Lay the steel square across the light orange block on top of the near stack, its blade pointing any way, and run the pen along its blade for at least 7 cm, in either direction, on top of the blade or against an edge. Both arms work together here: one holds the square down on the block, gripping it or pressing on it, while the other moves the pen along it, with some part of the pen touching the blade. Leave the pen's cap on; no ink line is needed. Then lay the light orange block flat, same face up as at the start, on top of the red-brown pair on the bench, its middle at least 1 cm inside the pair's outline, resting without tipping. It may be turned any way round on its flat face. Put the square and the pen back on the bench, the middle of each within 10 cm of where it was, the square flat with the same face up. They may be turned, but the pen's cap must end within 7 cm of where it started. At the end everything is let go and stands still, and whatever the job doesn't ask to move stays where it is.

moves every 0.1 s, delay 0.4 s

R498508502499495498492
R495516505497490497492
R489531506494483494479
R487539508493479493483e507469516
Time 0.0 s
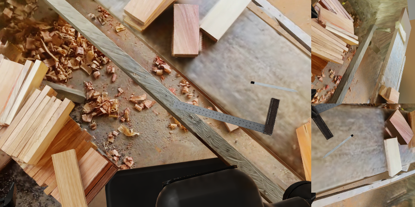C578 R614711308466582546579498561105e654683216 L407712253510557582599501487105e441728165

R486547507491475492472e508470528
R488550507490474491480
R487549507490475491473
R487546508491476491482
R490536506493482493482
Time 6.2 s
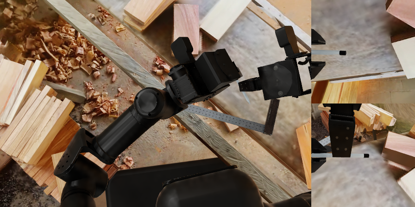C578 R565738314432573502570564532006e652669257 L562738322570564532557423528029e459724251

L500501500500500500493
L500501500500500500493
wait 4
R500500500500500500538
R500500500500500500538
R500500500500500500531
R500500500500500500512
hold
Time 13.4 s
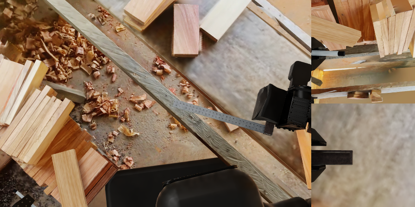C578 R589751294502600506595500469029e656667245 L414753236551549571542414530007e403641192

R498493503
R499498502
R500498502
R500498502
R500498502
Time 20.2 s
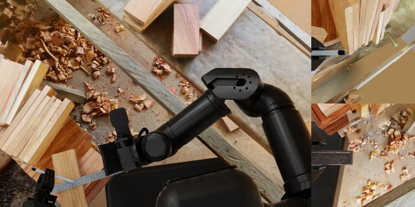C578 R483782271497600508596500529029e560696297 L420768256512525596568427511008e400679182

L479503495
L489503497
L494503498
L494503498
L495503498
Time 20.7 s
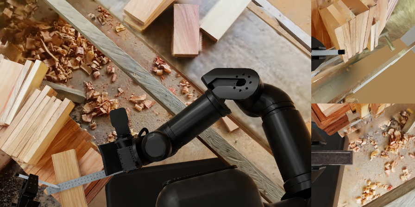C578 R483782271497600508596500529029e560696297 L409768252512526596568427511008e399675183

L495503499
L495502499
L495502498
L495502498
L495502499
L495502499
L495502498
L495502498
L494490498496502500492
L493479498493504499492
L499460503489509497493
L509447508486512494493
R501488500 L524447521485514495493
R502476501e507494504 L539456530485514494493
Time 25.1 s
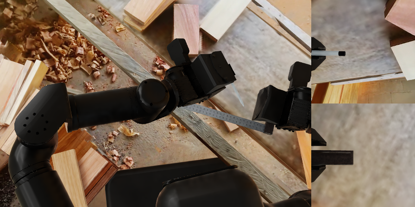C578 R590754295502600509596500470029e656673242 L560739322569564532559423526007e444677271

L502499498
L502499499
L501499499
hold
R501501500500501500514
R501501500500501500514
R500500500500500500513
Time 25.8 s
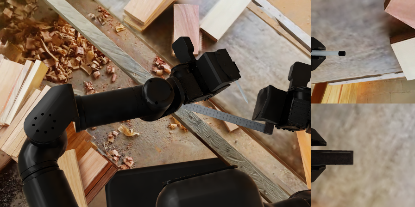C578 R590754295502600509595500470029e656673242 L562740323570564532558423527007e447682271

hold
hold
hold
hold
hold
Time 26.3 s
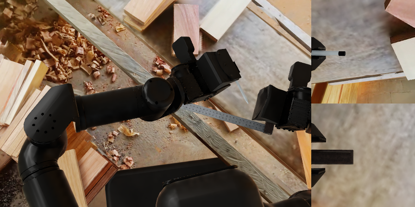C578 R590754295503600509595500470042e656673242 L563740323570564532558423527007e447682271

R500488500
R500477500
R495464507502498503500
R491458513503496506500
R488466518506489513500
R488478520507484519500
R489485521507483520500
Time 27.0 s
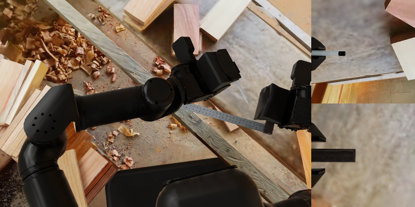C578 R590748294502600507595500470042e656673240 L563740323570564532558423527007e447682271

R487487524507483520500
R486489524507483520500
R486491524506483520500
R487492522506483519500
R487492521506484518500
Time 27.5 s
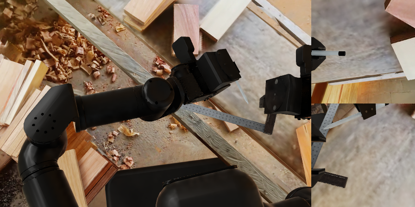C578 R582736301471595511595530496042e656674239 L563740323570564532558423527007e447682271

R490493517504488514500
R493495513503491509500
R497498507502495504500
R499500502
hold
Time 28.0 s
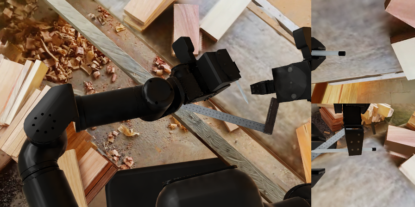C578 R574731311436577505575560527042e655672248 L563740323570564532558423527007e447682271

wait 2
R494505501499501500491
R488510501498502500491
R485514499498501499487
R485516498498501499492
R486515498498500500495
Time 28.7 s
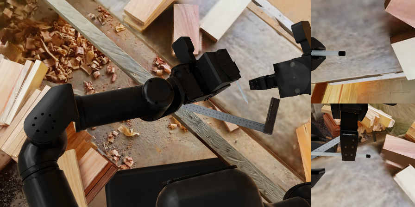C578 R572731314432573503570564532041e654671253 L563740323570564532558423527007e447682271

R487515498
R493509498500500500471
R497504497500500500472
R500501498500500500482
R500501499499500500494
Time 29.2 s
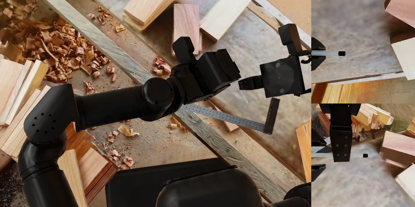C578 R566737315432573503571564529028e652670256 L563740323570564532558423527007e447682271

R500501499499500500494
R500501499500500500494
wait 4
L501500500500500500533
L501500500500500500533
L500500500500500500527
L500500500500500500509
hold
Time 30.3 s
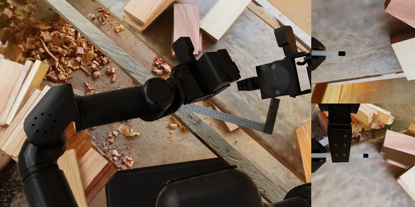C578 R564738314432573503571564529006e652670257 L562740323570564532558423527010e447682271

hold
hold
hold
L492493496500500500506
L483485493500500500506
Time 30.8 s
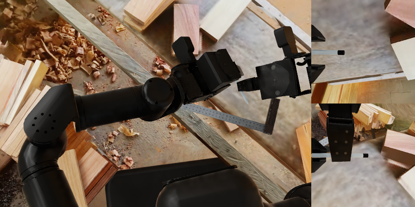C578 R564739314432573503571564529006e652670257 L562740323570564532558423527039e445682271

R506500501502495498494 L468484490505503503512e466501486
R512501501505491495494 L459486486510507506509e459500481
R520501504510485492494 L456494483515510508514
R525501504513480490494 L455499483520513511510
R529501506514478489494 L453504483522514513515
R529500505514477488494 L452506483522514513510
R529500504515476488494 L452507482522514513514
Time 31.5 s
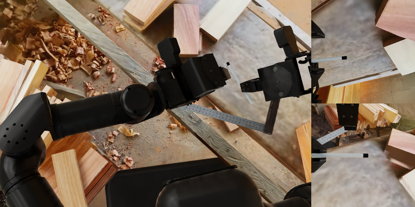C578 R568740314436577500570559539006e652669258 L549734319568565535565425515052e433680265

R529500503515476489494 L451508483521514513510
R528502501514477489494 L453508481521514513515
R528503501514477489494 L453508481522513513510
R524506500513478489494 L456510478521514513514
R520509498512480490494 L457511477521514513510
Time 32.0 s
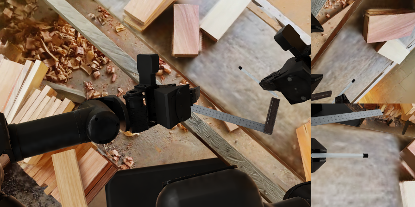C578 R584742316453588499555531578006e652669256 L525735311562564545578446470072e416672252

R514515497507487494494 L458512475520512513514
R511522496502494497494 L458513473518510512510
R507524498 L455516467507496507506
R504523498 L450519464497482503500
R501517498 L452520458494478501500
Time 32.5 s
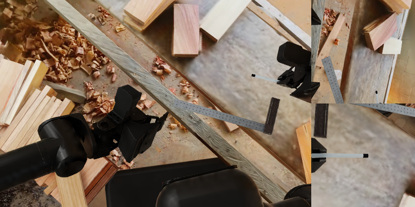C578 R597744319469595507524501597006e655672247 L503739301559559555575486436092e403669230

R500513498 L453520457494477501500
R499507499499500500509 L455522455493477501500
R500503499 L457523455493478501500
R500501499500500500518 L457524454493478501500
R500501499500500500517 L458524453494478501500
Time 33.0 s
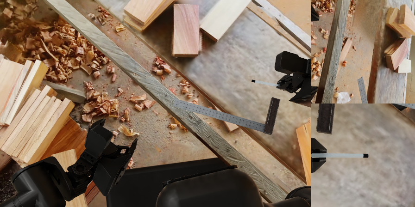C578 R599753318470595507521499598006e655673246 L478747284540561568587499451100e398675195

R500490500500500500518 L458524453494477501500
R500480500500500500509 L458525452493477500500
R503466501501500500515 L459524454494478501500e537488456
R506457501501500500511 L460524456494479501500e536491463
R508461502502500500513 L471519465495484500500
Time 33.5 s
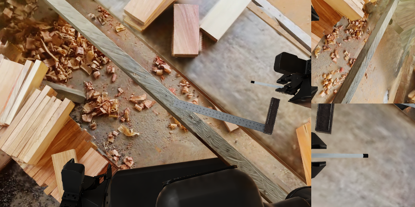C578 R599754318470595506521500598022e655673246 L456757262510569572599498489100e411676159

R508469503502500500507 L477514473496488501500
R505483501501501500505 L488507486498494500500
R502493502 L496503494
hold
L500501498
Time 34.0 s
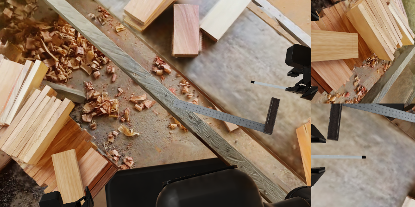C578 R601740317470595505520501598039e656673243 L439767243487574566598499521100e426671142

L500501498
hold
hold
hold
hold
hold
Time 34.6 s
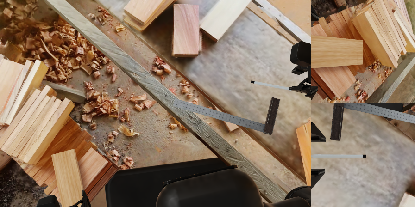C578 R603736317470595506521500598043e656673241 L436769239484575564597499526100e428671140

L499510503
L498519506
L498526509
L498530510
L498528510
L499523510
L499516507e501519504
L500512504e504514501
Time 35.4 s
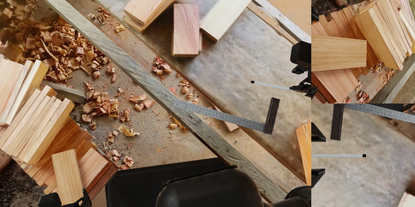C578 R603735317470595506521500598043e656673241 L435777241483576563597499526100e425677143

L500506502500500500460
L500502502500500500460
L500500502500500500460
L500500501500500500460
L500500501500500500460
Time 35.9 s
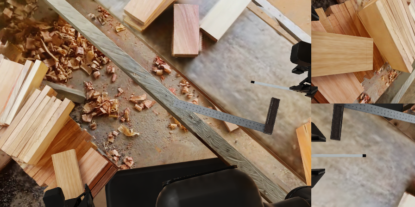C578 R603735317470595506521500598043e656673241 L435786244483576563597500526096e423686146

L500500501500501500460
hold
hold
hold
hold
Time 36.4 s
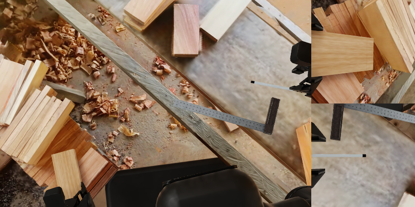C578 R603735317470595506521500598043e656673241 L435786244483576563597500526074e423687146

L500492502
L499485504
L499475508
L499469509
L499471509
L498476507e505493493
L498487504e506498494
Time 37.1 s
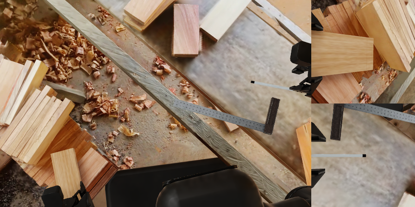C578 R603735317470595506521500598043e656673241 L434783245484576563597500525074e423685146

L500494503
L500498501
L500498501
L500498501
L501498501
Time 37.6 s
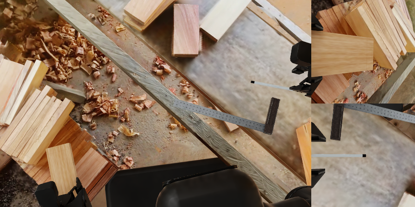C578 R603735317470595506521500598043e656673241 L434773247484576563597500525074e424680144

hold
hold
hold
hold
L508494508500503500490
L517489515500506500490
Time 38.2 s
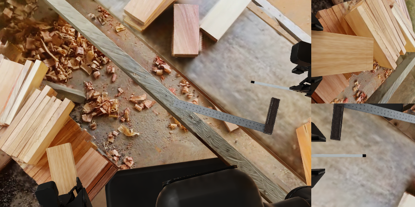C578 R603735317470595506521500598043e656673241 L434772248484576563597500525074e423681145

L531480529501511500490
L540475536501514500490
L546469542502517500490
L547468543501518500490
L547469542501518501490
L546469542501518501490e466461608
L546471541501518501490e483440617
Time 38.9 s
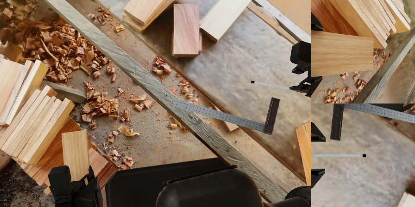C578 R603735317470595506521500598043e656673241 L444766257492576564599500513074e416683153

L545472543501518501490
L542475543501517502490
L544474546501517501490
L545477549501516500490
L543478552502515501490
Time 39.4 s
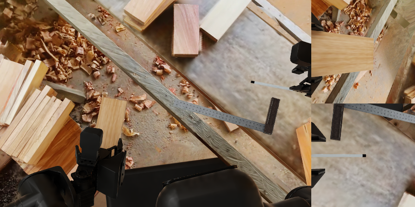C578 R603735317470595506521500598043e656673241 L470750281515576564598498479074e398669204

L542482554502509501490
L542485554
L542490555e542498544
L542492556e543503540
L541496557
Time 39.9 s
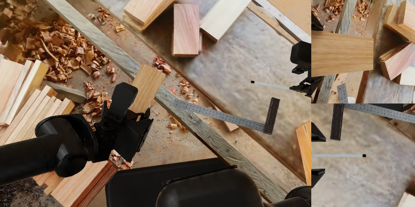C578 R603735317470595506521500598043e656673241 L492739304531576557588499453074e411649240

L541497558
L538498558
L537498557
L529503547e538521519
L521508536e528526514
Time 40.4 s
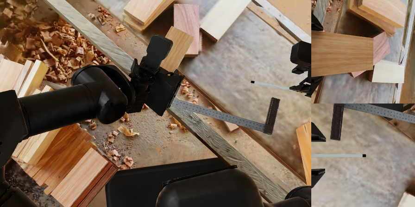C578 R603735317470595506521500598043e656673241 L512735332532576557587500451074e432647261

L510515519
L505517507
L501515501
L501513499e497518502
L501506500e496514501
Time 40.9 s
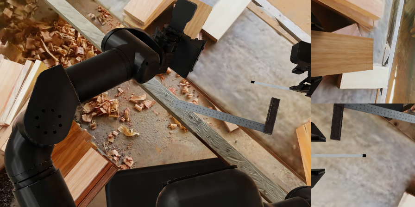C578 R603735317470595506521500598043e656673241 L526737354531576557588500452074e451655273

L500502500
hold
hold
hold
L500500501500500500524
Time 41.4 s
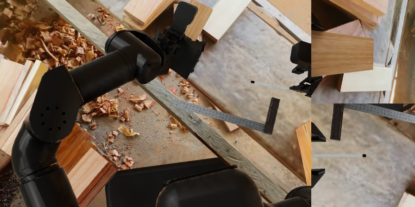C578 R603735317470595506521500598043e656673241 L526743355532575558588500452074e452661274

L500500500500500500524
L501500500500500500521
L500501499500500500507
hold
hold
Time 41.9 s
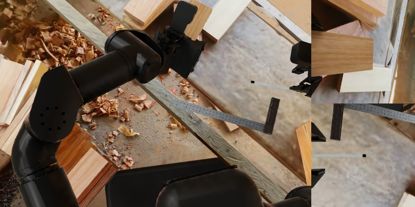C578 R603735317470595506521500598043e656673241 L526742355531575558588500452082e451661274

hold
L497490496
L495479492
L489464481
L484458471e464481484
L480463461e457485479
L480469455
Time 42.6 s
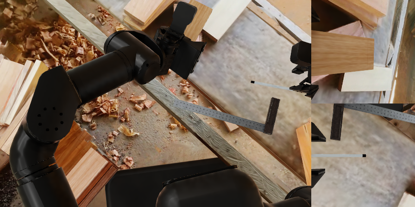C578 R603735317470595506521500598043e656673241 L526742354531576557588500452097e451661274

L483479461
L488483471
L495491485
L499496495
hold
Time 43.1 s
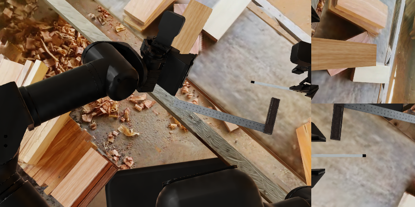C578 R603735317470595506521500598043e656673241 L516725338531575558588500453097e433652264

hold
hold
hold
hold
hold
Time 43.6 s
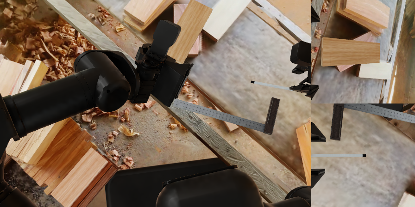C578 R603735317470595506521500598043e656673241 L514722332532575558588500452097e428650260

hold
hold
hold
hold
hold
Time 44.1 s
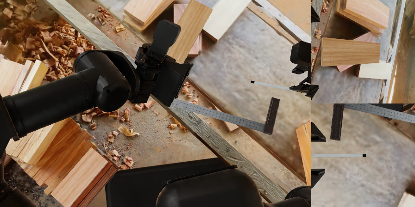C578 R603735317470595506521500598043e656673241 L514722332532575558588500452097e428650260

hold
hold
hold
hold
hold
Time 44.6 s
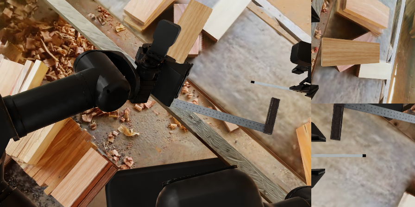C578 R603735317470595506521500598043e656673241 L514721332532575558588500452097e428650260

done
